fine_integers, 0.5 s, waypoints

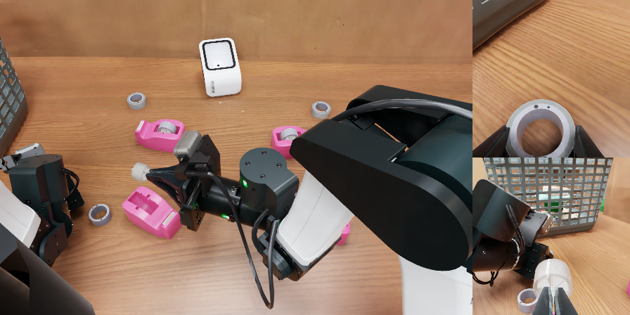R 272 100 129, 31 95 -1, 95 -31 -1, 3. L 328 340 13, 70 53 -48, 59 -81 -2, 41. Camera -22 -31 545, 63 1 -78, 2 -100 0
27227,9960,12902,-14568,-10356,-14229,323,32756,34041,1318,-23350,-7457,-13629,4101

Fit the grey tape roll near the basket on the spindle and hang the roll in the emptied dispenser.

27240,9963,12891,-14578,-10356,-14220,0,32705,31988,8807,-24583,-9284,-11980,3491
